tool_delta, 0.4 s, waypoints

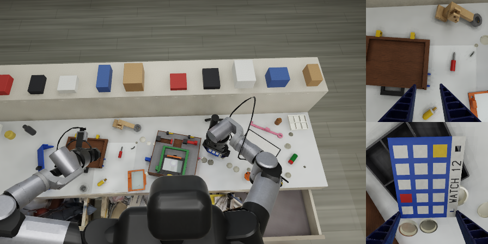R 180 1308 422, 2 100 0, 90 -1 -44, 80. L -421 1147 377, -1 86 51, 100 0 3, 37. Camera 1341, 1 91 42, 100 -1 0

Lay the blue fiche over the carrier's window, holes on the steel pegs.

R482477435500500517459 L500500500500500500499
